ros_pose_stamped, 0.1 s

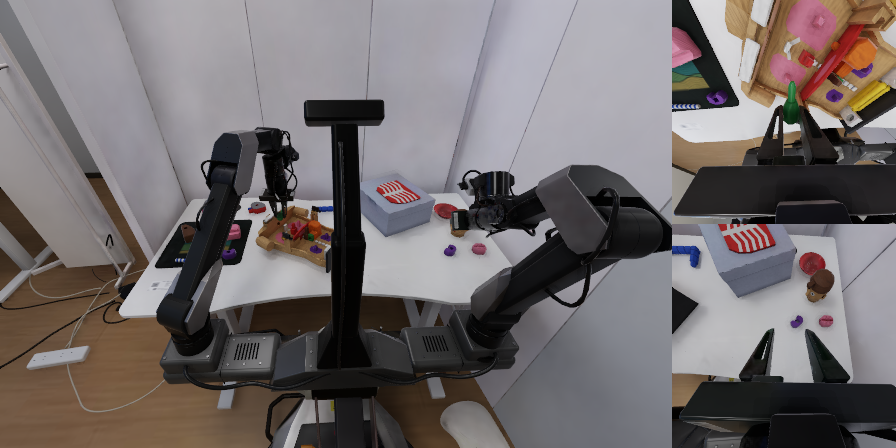R 254 -344 201, 77 -4 -64, -1 -100 5, 41. L 388 184 140, -2 0 -100, -5 -100 0, 19. Camera -367 25 673, 79 -2 -61, -3 -100 0
right_pose: {position: {x: 0.2543, y: -0.3439, z: 0.2014}, orientation: {x: 0.906, y: 0.008, z: 0.423, w: 0.027}}
right_gripper: {position: 0.0406}
left_pose: {position: {x: 0.3883, y: 0.1838, z: 0.1403}, orientation: {x: 1.000, y: -0.023, z: -0.009, w: 0.001}}
left_gripper: {position: 0.0194}

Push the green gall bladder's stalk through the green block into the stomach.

right_pose: {position: {x: 0.2485, y: -0.3627, z: 0.2172}, orientation: {x: 0.904, y: -0.041, z: 0.424, w: 0.026}}
right_gripper: {position: 0.0394}
left_pose: {position: {x: 0.3753, y: 0.1382, z: 0.1337}, orientation: {x: 0.988, y: -0.153, z: 0.006, w: 0.009}}
left_gripper: {position: 0.0082}
